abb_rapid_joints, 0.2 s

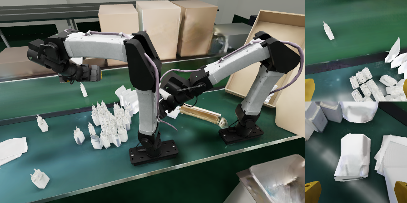R joints 74 88 52 -19 21 26, 162 135 110, 49 41 -77, 65 -76 2, 79. L joints 60 90 88 -69 45 63, 265 442 263, 72 -14 -68, -18 -98 1, 94. Camera -361 305 613, 74 -19 -65, -24 -97 0
T_ROB_R: MoveAbsJ [73.5,88.5,52.0,-19.1,21.4,26.0], vmax, fine, tool0;
T_ROB_R: g_MoveTo 78.6;
T_ROB_L: MoveAbsJ [60.3,90.4,87.8,-68.6,44.7,62.6], vmax, fine, tool0;
T_ROB_L: g_MoveTo 94.0;

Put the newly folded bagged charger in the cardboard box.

T_ROB_R: MoveAbsJ [73.0,91.9,54.5,-19.4,20.6,27.2], vmax, fine, tool0;
T_ROB_R: g_MoveTo 79.4;
